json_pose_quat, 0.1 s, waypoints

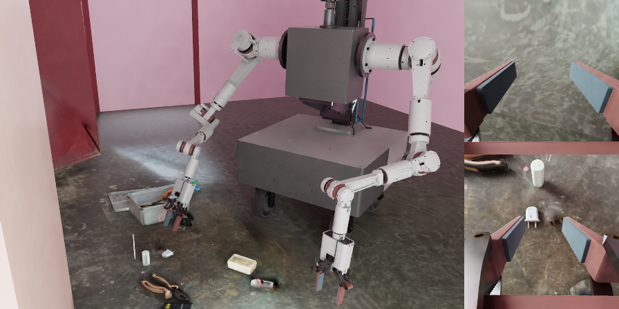R 610 -364 106, 49 -5 -87, -11 -99 0, 50. L 672 345 145, 9 -3 -100, -27 -96 0, 68. Base. Camera 1655 725 955, -75 -56 -34, -60 80 0
{"right": {"position": [0.610, -0.364, 0.106], "rotation": [0.013, 0.966, -0.054, 0.252], "gripper": 0.050}, "left": {"position": [0.672, 0.345, 0.145], "rotation": [0.007, 0.990, -0.134, 0.049], "gripper": 0.068}, "base": [0.000, 0.000, 0.000]}

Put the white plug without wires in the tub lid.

{"right": {"position": [0.614, -0.357, 0.097], "rotation": [0.017, 0.967, -0.064, 0.247], "gripper": 0.051}, "left": {"position": [0.672, 0.344, 0.144], "rotation": [0.008, 0.989, -0.138, 0.048], "gripper": 0.069}}
